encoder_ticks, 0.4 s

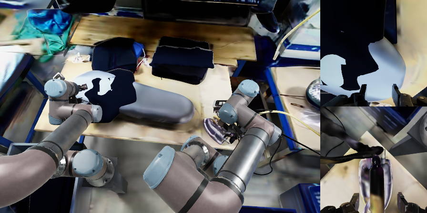R joints 50 -124 140 -105 -91 -81, 267 -357 152, 0 0 -100, -67 75 0, 66. L joints 90 -108 145 -161 -82 -17, 414 470 179, 57 13 -81, -31 95 -7, 46. Camera -182 -9 1041, 51 1 -86, 5 -100 2
2619,634,3638,849,1017,1127,66,3069,819,3699,214,1111,1854,46

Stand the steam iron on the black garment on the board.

2619,660,3685,777,1017,1131,66,3106,832,3691,205,1090,1885,46
